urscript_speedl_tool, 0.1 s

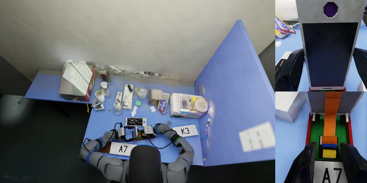R 51 995 220, -77 62 -11, -16 -1 99, 32. L -5 922 213, 99 9 14, 14 1 -99, 64. Camera 1026, 1 87 50, 100 -2 0

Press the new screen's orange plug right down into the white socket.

speedl(in_tool([0.001, -0.003, -0.024, -0.05, -0.09, 0.04]), a=5) # right
rq_move(154) # right
speedl(in_tool([-0.001, 0.000, -0.006, -0.02, 0.09, -0.01]), a=5) # left
rq_move(91) # left
